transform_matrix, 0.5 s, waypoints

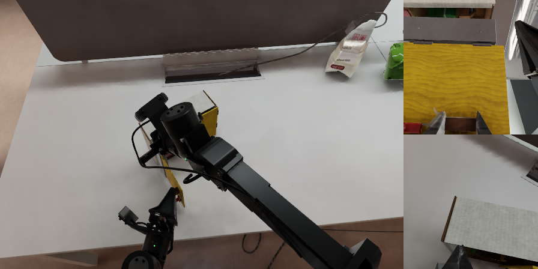R 498 86 206, 63 50 -59, 62 -79 0, 0. L 363 65 122, 96 -28 0, 0 0 100, 26. Camera 164 0 748, 51 -3 -86, -6 -100 0
right matrix: 0.467 0.618 0.632 0.498 0.365 -0.786 0.500 0.086 0.806 -0.003 -0.592 0.206; gripper: 0.000
left matrix: 0.283 0.004 0.959 0.363 0.959 0.001 -0.283 0.065 -0.002 1.000 -0.003 0.122; gripper: 0.026

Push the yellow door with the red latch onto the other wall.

right matrix: 0.460 0.618 0.637 0.524 0.359 -0.786 0.504 0.108 0.812 -0.003 -0.583 0.179
left matrix: 0.275 0.003 0.962 0.366 0.962 0.011 -0.275 0.068 -0.012 1.000 0.001 0.119; gripper: 0.014
